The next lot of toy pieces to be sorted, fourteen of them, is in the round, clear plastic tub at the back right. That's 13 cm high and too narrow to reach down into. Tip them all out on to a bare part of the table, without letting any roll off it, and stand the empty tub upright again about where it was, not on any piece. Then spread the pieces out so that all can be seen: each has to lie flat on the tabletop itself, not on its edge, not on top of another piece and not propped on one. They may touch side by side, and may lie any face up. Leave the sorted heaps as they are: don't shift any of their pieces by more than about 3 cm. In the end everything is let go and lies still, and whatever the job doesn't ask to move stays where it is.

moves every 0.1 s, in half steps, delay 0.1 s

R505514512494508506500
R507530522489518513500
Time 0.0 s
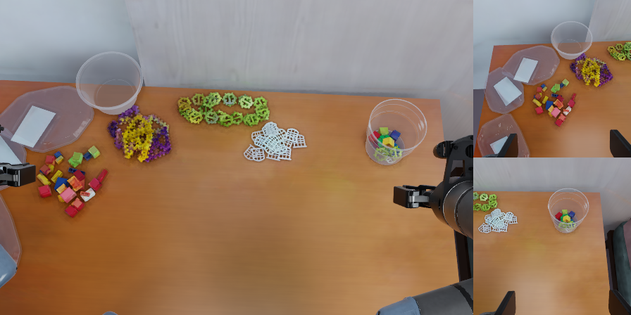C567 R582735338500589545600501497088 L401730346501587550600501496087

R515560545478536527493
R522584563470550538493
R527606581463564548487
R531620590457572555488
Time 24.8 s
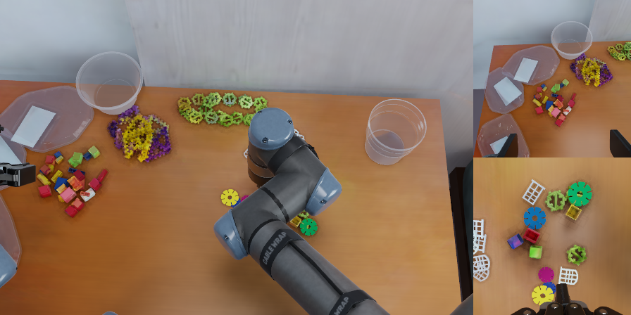C567 R515802361500600500496500400001 L401730346501587550600501496087

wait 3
R518518499
R536532496498498500500
R570564494498496500500
R598588490498494500500
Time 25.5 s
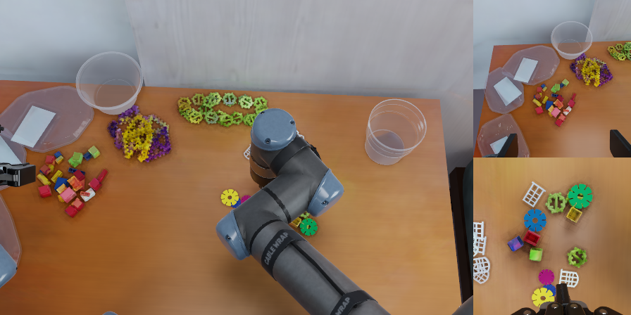C567 R518804361500600500496500400001 L401730346501587550600501496087

R621612487498492500500
R637626486500492500500
R631626485500492500500
R621620485500494500500
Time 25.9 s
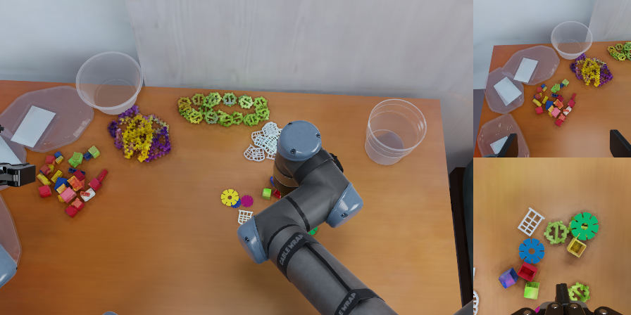C567 R534819360500600500500500400001 L401730346501587550600501496087

R588606489
R558592491
R534572494
R518556497
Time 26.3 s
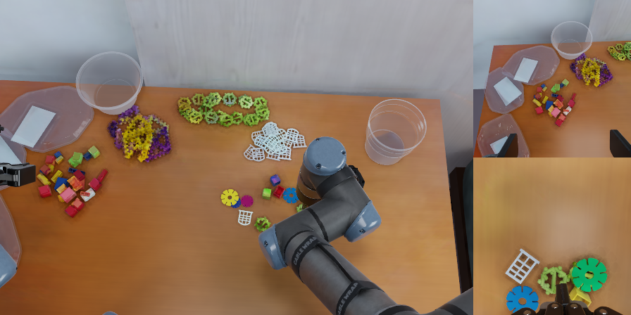C567 R543830359500600500501500400001 L401730346501587550600501496087

R511538477
R506524458
R504514436
R503508420
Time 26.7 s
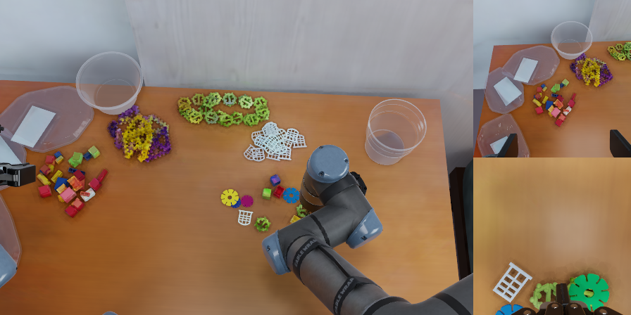C567 R544834355500600500501500400001 L401730346501587550600501496087

R503502416
R503502414
R503482438
R500464462
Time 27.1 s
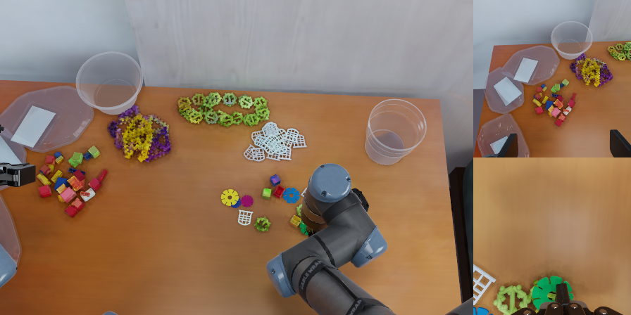C567 R544834346500600500501500400001 L401730346501587550600501496087

R462456502500478500500
R422456534500456500500
R377466565500430500500
R342478583500412500500
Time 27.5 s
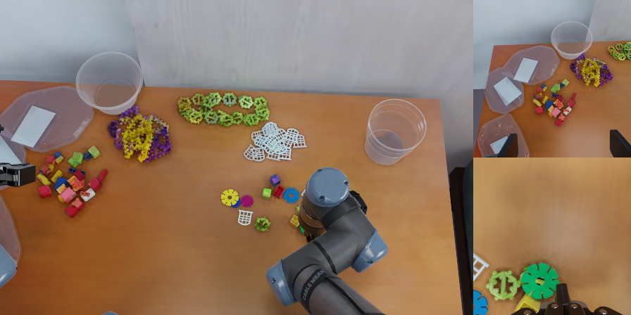C567 R537828348500600500517500401001 L401730346501587550600501496087

R323490590500400500500
R311496595500394500500
R323506588500400500500
R336514579500408500500
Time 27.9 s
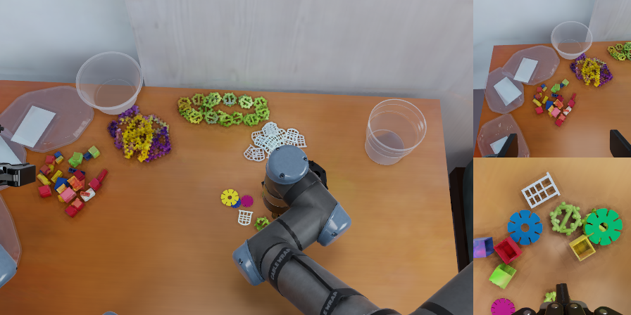C567 R518827358500600500551500414001 L401730346501587550600501496087

R381534557498432500500
R420550537498456500500
R453552521498474500500
R474548509500488500500
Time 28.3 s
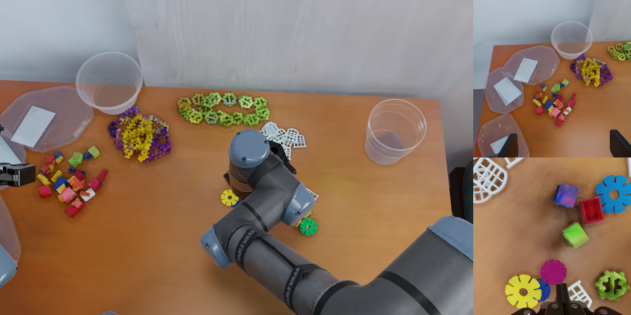C567 R505831365500600500572500431001 L401730346501587550600501496087

R486534505
R494522502
R481514513
R467510524
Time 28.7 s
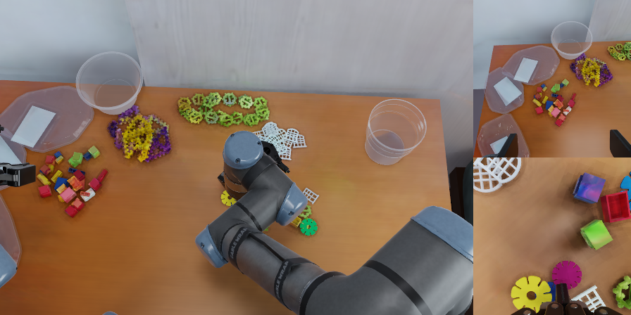C567 R503835366500600500574500433001 L401730346501587550600501496087

R450506539
R437504548
R433504552
R433504552
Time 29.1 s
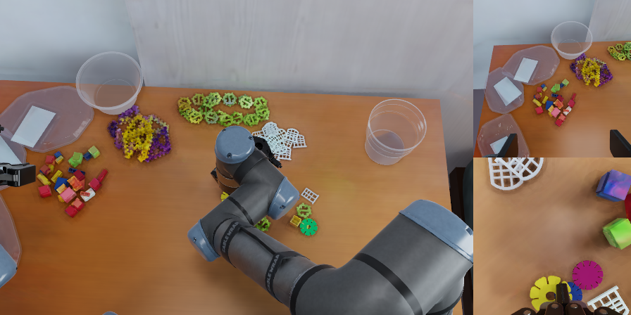C567 R497835370500600500574500433001 L401730346501587550600501496087

R450486539
R469468524
R494436500500514500500
R513408483500530500500
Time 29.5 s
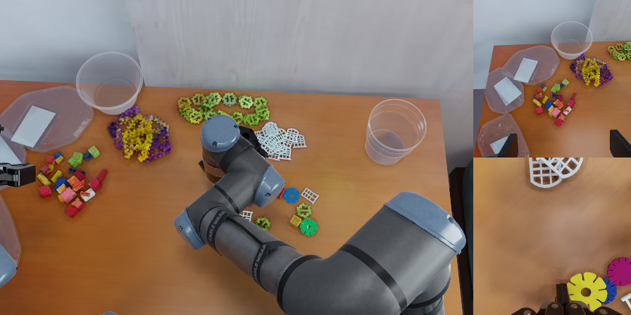C567 R492833375500600500574500432001 L401730346501587550600501496087

R530384466500554500500
R543370453500574500500
R553366443500590500500
R557364437500598500500
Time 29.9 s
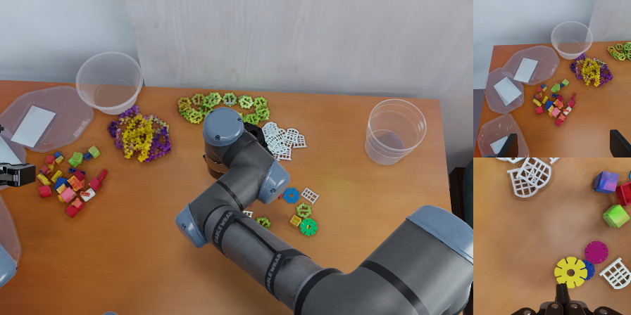C567 R495819371500600500556500417001 L401730346501587550600501496087

R558366435500600500500
R559368437500600500500
R549388445498586500500
R541406454498572500500
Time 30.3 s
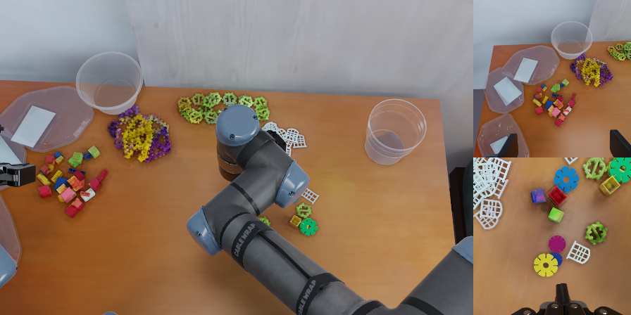C567 R502803363500600500518500402001 L401730346501587550600501496087

R528438466498550500500
R517462479500532500500
R509480487500518500500
R504490494500508500500
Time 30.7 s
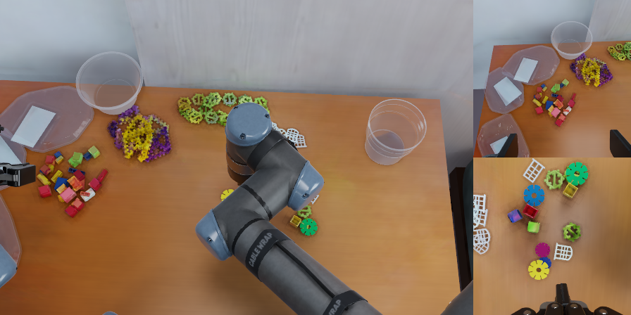C567 R506795360500600500497500400001 L401730346501587550600501496087

R502496496
hold
hold
hold
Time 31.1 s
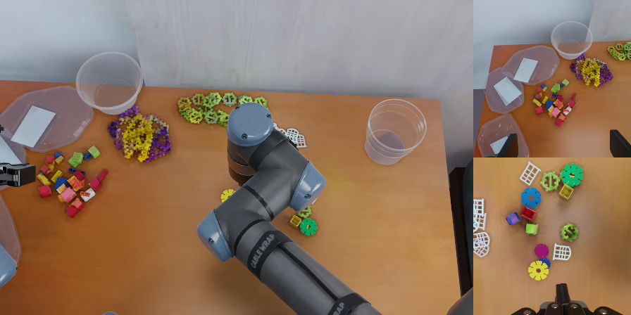C567 R506795359500600500496500400001 L401730346501587550600501496087

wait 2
R498516504500488500500
R498532506500478500500
R495564514500454500500
R493592518500436500500
R491614523500420500500
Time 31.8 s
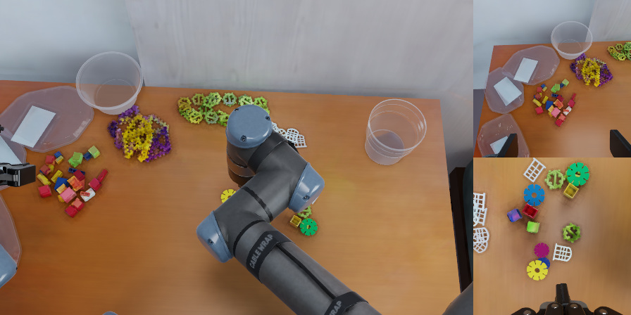C567 R505799360500600500508500400001 L401730346501587550600501496087

R491630525500408500500
R491638527500402500500
R491642527500400500500
R491634525500412500500
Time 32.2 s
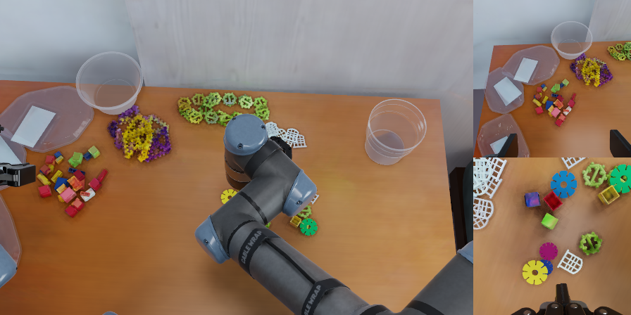C567 R504815363500600500545500411001 L401730346501587550600501496087

R493626520500424500500
R495608514500448500500
R498594508500468500500
R500574504500482500500
